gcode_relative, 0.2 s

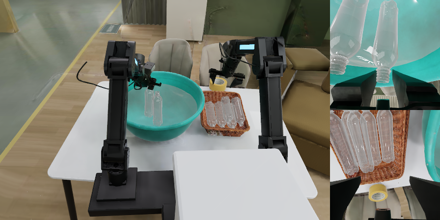R 509 -216 232, 32 5 -95, 21 97 12, 84. L 553 148 201, 59 -33 -74, 48 88 0, 26. Camera -466 128 847, 78 -5 -62, -5 -100 1

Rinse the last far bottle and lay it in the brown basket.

T1 G91 G1 X-15.8 Y25.6 Z27.8 A5.5 B-1.2 C-3.5 S85.8
T2 G91 G1 X-0.8 Y0.4 Z34.0 A-0.1 B0.3 C0.1 S0.0
